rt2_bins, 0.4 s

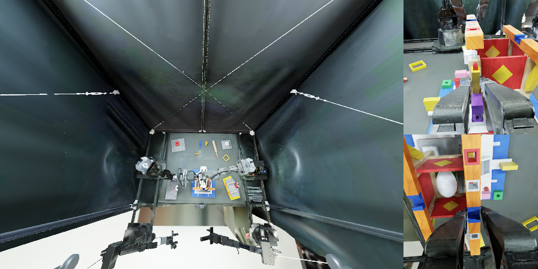R -98 -17 215, 0 -1 -100, 100 -3 0, 15. L -97 58 148, -2 -100 -1, -100 2 0, 9. Camera -180 15 1234, 43 -1 -90, 1 -100 1

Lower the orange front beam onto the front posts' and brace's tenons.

0 128 129 125 126 128 128 255 128 128 128 128 128 128 255
